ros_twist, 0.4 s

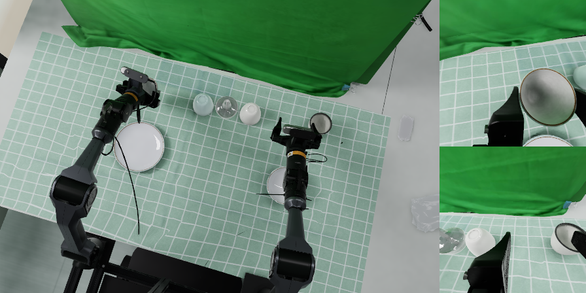R 559 -238 135, 87 9 -49, 10 -100 -2, 99. L 548 267 110, 60 -7 -80, -11 -99 1, 72. Camera 209 -82 1299, 18 5 -98, 27 -96 0

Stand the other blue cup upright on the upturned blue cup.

right_twist: {linear: {x: -0.008, y: -0.138, z: -0.044}, angular: {x: -0.02, y: 0.35, z: -0.25}}
right_gripper: {position: 0.100}
left_twist: {linear: {x: 0.043, y: -0.242, z: 0.088}, angular: {x: 0.00, y: -0.08, z: -0.42}}
left_gripper: {position: 0.032}
